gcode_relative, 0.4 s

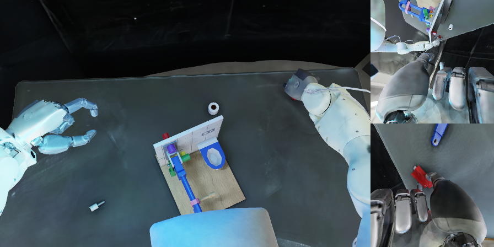R 623 -366 16, 27 -42 -86, -87 -50 -3, 22, tips -40 -81 196, -38 -111 197, -20 -77 98, -1 -80 91, 17 -86 81. L 437 244 334, 9 -72 -69, 97 -9 22, 30, tips -47 79 196, -45 116 196, -20 75 101, 1 78 94, 18 84 83. Camera 176 51 1037, 33 -2 -94, -6 -100 0

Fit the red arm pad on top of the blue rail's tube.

T1 G91 G1 X-0.5 Y1.1 Z3.3 A0.1 B-0.2 C0.1 S0.0
T2 G91 G1 X0.0 Y0.0 Z0.0 A0.0 B0.0 C0.0 S32.5
